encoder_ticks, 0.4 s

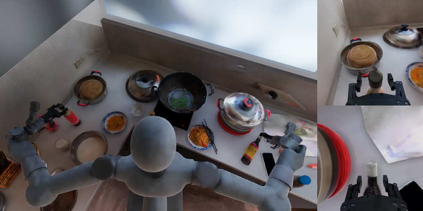R joints -74 73 71 -71 105 61 -6, 300 -709 89, 44 -10 -89, -60 -77 -21, 48. L joints 68 70 -70 -66 -67 4 -68, 347 622 234, 88 -37 -31, -39 -92 0, 59. Camera -130 -17 1145, 51 3 -86, 7 -100 1
1201,2881,2858,1242,3237,2740,1985,48,2825,2847,1257,1301,1291,2099,1279,59

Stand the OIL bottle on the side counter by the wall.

1201,2881,2858,1242,3237,2740,1985,48,2823,2847,1261,1300,1287,2097,1280,0
